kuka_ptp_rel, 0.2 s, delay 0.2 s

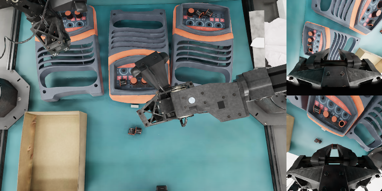R joints 10 9 11 -9 69 74, -44 -76 129, 14 6 -99, 49 -87 1, 18. L joints 30 -13 30 -1 66 8, 150 205 154, 4 -12 -99, -92 -39 0, 30. Camera -128 -12 675, 20 -2 -98, -2 -100 1

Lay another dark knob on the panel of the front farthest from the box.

R: PTP_REL {A1 -2.72, A2 -2.60, A3 3.06, A4 0.11, A5 -1.04, A6 -3.33}
R: GRIP(4.1)
L: PTP_REL {A1 -3.92, A2 0.96, A3 -0.75, A4 0.00, A5 -0.24, A6 -1.43}
L: GRIP(30.6)
